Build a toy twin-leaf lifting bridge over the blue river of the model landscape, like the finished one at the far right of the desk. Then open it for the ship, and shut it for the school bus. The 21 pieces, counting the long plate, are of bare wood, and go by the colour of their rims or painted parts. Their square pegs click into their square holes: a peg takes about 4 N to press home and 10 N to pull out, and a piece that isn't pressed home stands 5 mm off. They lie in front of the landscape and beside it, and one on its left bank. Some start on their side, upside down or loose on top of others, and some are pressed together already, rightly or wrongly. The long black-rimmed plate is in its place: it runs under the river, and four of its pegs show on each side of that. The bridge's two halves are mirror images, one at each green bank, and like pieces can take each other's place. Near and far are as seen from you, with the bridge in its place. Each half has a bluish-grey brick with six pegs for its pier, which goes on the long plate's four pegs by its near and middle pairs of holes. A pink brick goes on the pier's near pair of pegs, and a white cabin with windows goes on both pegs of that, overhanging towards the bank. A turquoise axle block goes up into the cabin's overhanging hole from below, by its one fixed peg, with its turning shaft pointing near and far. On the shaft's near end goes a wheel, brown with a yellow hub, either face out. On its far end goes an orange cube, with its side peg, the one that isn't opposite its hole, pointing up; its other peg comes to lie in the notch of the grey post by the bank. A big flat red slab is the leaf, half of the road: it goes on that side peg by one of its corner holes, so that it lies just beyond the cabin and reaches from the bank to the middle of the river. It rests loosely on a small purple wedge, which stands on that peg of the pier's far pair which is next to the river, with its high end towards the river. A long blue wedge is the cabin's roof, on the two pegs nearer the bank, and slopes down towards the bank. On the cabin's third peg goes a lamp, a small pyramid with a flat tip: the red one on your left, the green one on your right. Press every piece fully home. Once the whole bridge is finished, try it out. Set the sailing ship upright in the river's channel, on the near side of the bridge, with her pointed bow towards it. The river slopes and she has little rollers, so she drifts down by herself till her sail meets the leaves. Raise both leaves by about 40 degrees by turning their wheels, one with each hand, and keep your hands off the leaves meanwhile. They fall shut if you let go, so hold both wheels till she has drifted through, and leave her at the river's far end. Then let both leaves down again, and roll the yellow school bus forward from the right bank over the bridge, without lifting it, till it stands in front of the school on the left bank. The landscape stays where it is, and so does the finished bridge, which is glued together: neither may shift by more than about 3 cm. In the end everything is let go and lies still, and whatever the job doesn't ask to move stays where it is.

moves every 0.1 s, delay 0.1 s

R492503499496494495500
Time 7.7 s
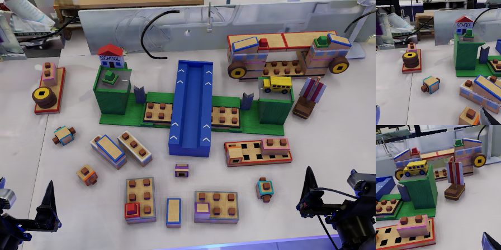C556 R572640321495511599599515503088 L426641314503511599600503496088

R484505498492487491500
R473507498488479485500
R466510497486475482500
R463512496485472480500
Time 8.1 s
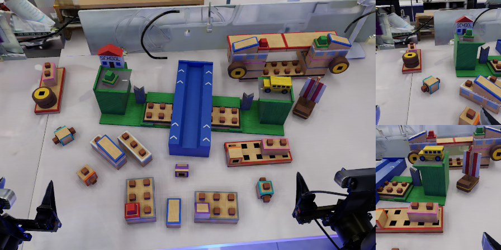C556 R564643321477527594597502524088 L426641314503511599600503496088

R463512495484471479500
R463512494484470478500
R464512493484470478500
R465513493484470479500
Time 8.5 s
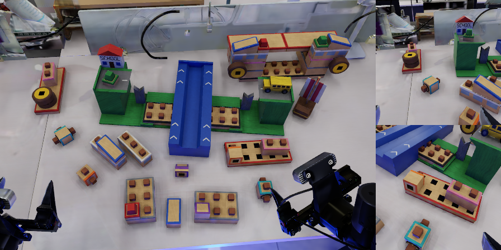C556 R550647319456554572579486559088 L426641314503511599600503496088

R465513493484471479500
R465513492484471479500
R468512492484471479500
R470513491484471479500
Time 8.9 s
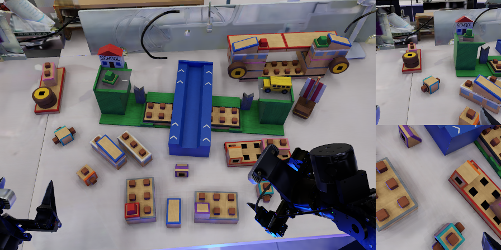C556 R536652317453579539547484587088 L426641314503511599600503496088

R470513490484471479500
R472513490485473480500
R475512490486476481500
R484515492490483487500
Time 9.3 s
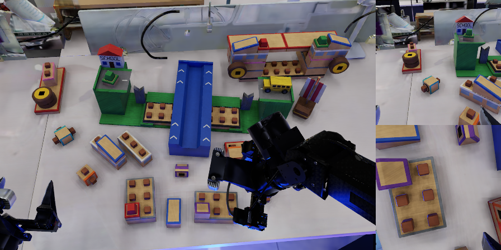C556 R525656315465593512515493599088 L426641314503511599600503496088

R491517493493490492500
R497511496496496496500
R499503498
hold
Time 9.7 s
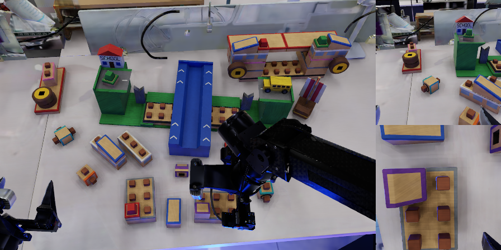C556 R521661314473596501503500600088 L426641314503511599600503496088

R501499498
R501499498
R501500498
hold
hold
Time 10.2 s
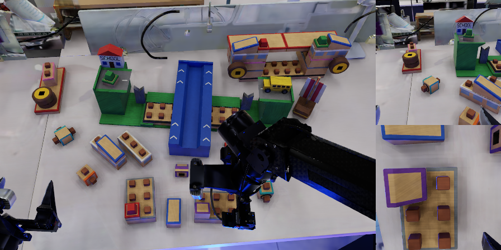C556 R521661313473596501502500600088 L426641314503511599600503496088

hold
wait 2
R497510499
R494520499500499499500
R493526500
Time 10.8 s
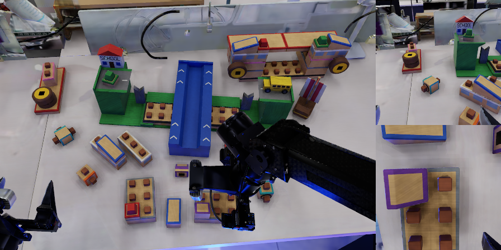C556 R520663313474596500501501600088 L426641314503511599600503496088

R493526501
R494520502
R494516502
R497508502
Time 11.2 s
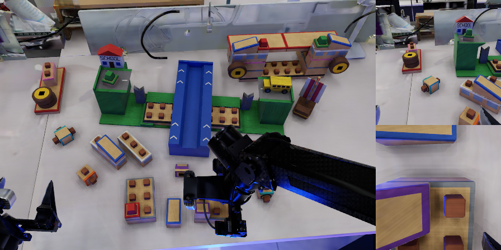C556 R518672313474597499500500600088 L426641314503511599600503496088

R499504501
hold
hold
hold
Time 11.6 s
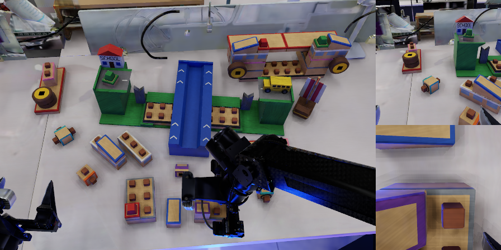C556 R518673313474597500500500600088 L426641314503511599600503496088

hold
hold
hold
R500500500501500500460
R500500500500500500460
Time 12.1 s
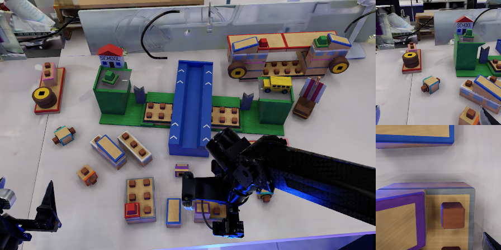C556 R518673313474597500501500600073 L426641314503511599600503496088

R500499500500500500460
R499499500500500501460
R499499500500500501460
R499499500500500501460
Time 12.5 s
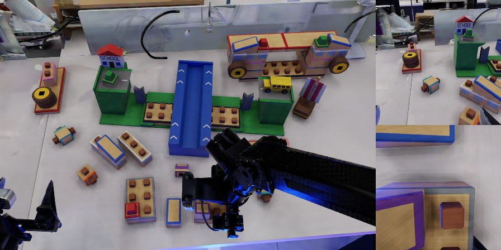C556 R518674313474597500501500600063 L426641314503511599600503496088

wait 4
R500489500
R501478500
R508468502500508500490
R515466503500515499490
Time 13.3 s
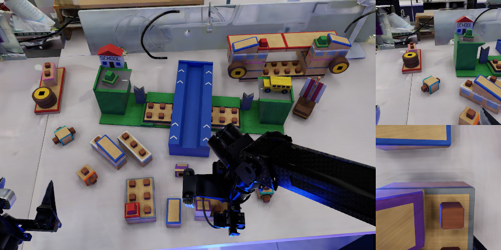C556 R518668313473596501502500600063 L426641314503511599600503496088

R523470504499523499490
R527474506499527499490
R530479506499531499490
R530482507500532498490
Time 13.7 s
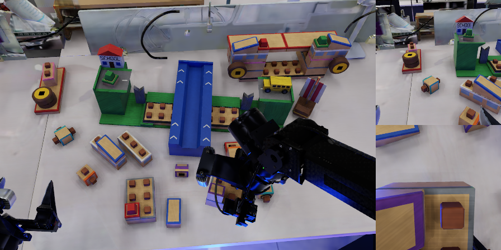C556 R526657315473596508531500595063 L426641314503511599600503496088

R531487507500533498490
R533491507499534499490
R533496507499535499490
R533498508500535499490
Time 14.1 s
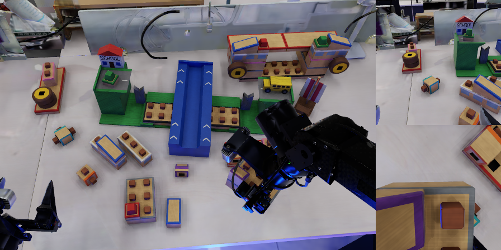C556 R539651318480596519571501570063 L426641314503511599600503496088

R533503508500534499490
R533505508500534499490
R532510509500534498490
R531512510501534498490
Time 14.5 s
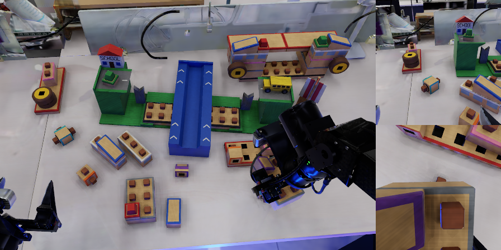C556 R549653320488597523592502539063 L426641314503511599600503496088

R531516510502533498490
R531519510502533499490
R528524509501529499490
R525526509501526498490
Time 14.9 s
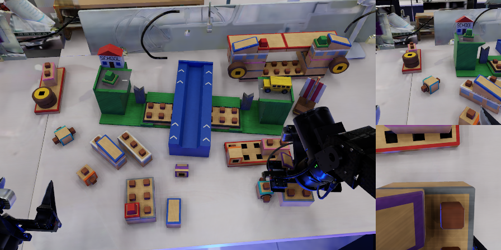C556 R560660323498597525600502498063 L426641314503511599600503496088

R517525508502517498490
R511523507502510498490
R506513505502505498490
R505504504502502497490
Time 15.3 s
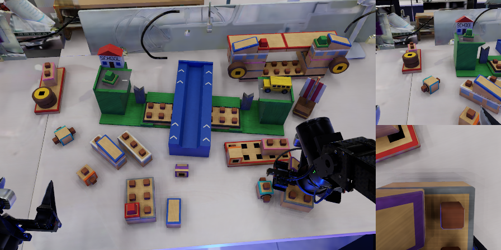C556 R565670324503597525598503478063 L426641314503511599600503496088

R504499504502501497490
R504499503501501497490
R504500502
R504500502
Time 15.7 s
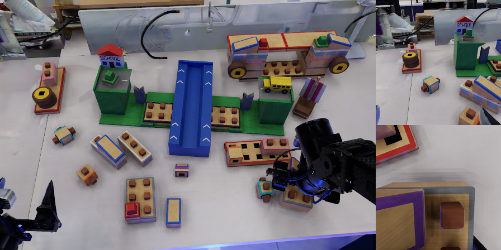C556 R565670325504597525597502478063 L426641314503511599600503496088

R503500502
R501500501
R501499501
hold
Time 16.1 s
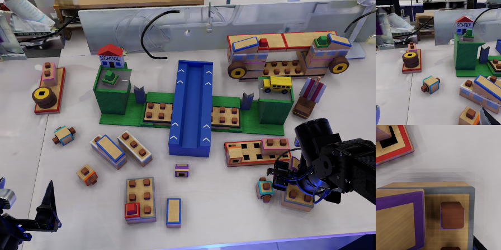C556 R565670325506596526597501477063 L426641314503511599600503496088

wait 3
R500504500
R499508500
R499509500
R500508499
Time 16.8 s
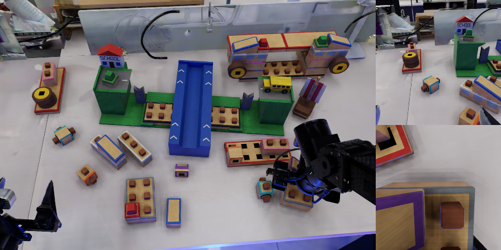C556 R566671325506596526597500477063 L426641314503511599600503496088

R500506499
R500505499
R500503499
R500502499
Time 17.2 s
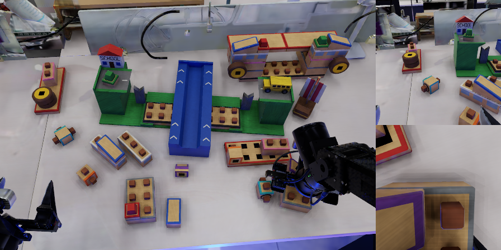C556 R566673325506596526597500477063 L426641314503511599600503496088

hold
R500502499
hold
hold
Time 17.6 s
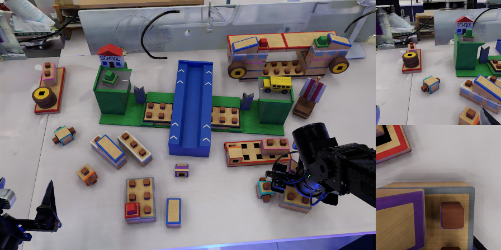C556 R566673325506596526597500477063 L426641314503511599600503496088

hold
R500500500500499501518
R500500500500499501518
R498500499500500501514
R498500499
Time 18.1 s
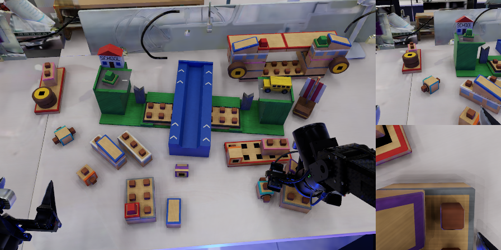C556 R566674325506596527597501477079 L426641314503511599600503496088

hold
hold
R498487497500499500508
R497475494500499500508
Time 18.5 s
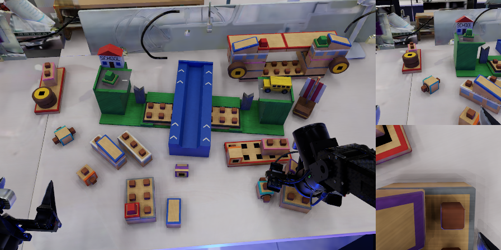C556 R565673325505596526597501477081 L426641314503511599600503496088

R493468505500496500500
R491469515499493500500
R487473529498489499500
R485477538498486499500
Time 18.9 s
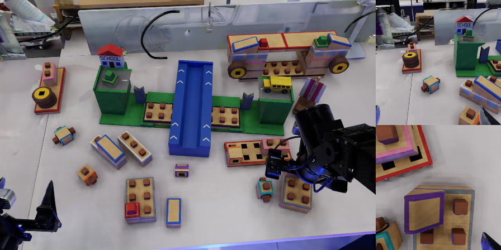C556 R562661330503596528599502483087 L426641314503511599600503496088

R485482539499485499500
R486485536499486499500
R492497524498491499500
R496507514498495499500
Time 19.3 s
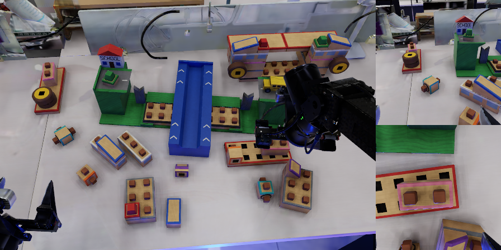C556 R556654345499596528600501499087 L426641314503511599600503496088

R499508505
R500502503
R500499503
R499499502
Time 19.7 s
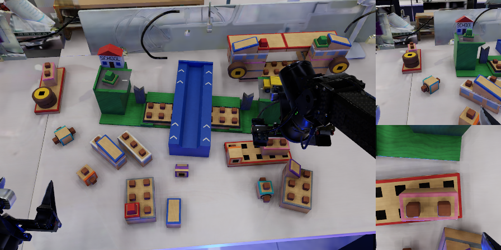C556 R556656347500597526600500502087 L426641314503511599600503496088

R499499502
R499499502
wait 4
R500510503
R499521506
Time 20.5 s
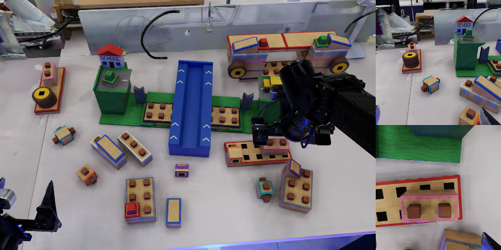C556 R556657347499596526600500502087 L426641314503511599600503496088

R500528507
R501528508
R501521507501500501500
R501517505
